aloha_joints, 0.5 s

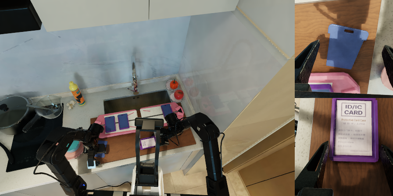R joints 29 115 -67 6 36 -74, 299 -43 32, -17 73 -66, 97 24 1, 66. L joints -15 79 -35 22 7 160, 201 294 62, -1 0 -100, -12 99 0, 82. Camera -104 2 1071, 57 1 -82, 4 -100 1
[-0.254, 1.382, -0.608, 0.381, 0.115, 2.789, 0.89, 0.510, 2.014, -1.168, 0.108, 0.626, -1.299, 0.72]

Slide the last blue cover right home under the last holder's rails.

[-0.249, 1.434, -0.534, 0.252, 0.113, 2.793, 0.88, 0.513, 2.012, -1.162, 0.111, 0.616, -1.296, 0.56]
